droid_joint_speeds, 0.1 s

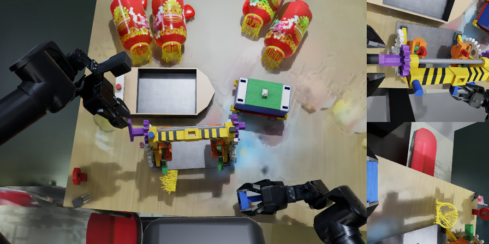R joints 27 -39 13 -104 11 -10 64, 188 -157 62, -10 76 -65, 99 13 0, 50. L joints -69 51 -85 -93 38 45 -73, 398 179 218, -39 -51 -77, -87 -6 48, 36. Camera 155 20 1162, 24 0 -97, 0 -100 0

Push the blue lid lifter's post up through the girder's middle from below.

[0.02, 0.00, -0.01, -0.02, 0.00, 0.01, 0.00, 0.93, 0.00, 0.00, 0.00, 0.00, 0.00, 0.00, 0.00, 0.64]
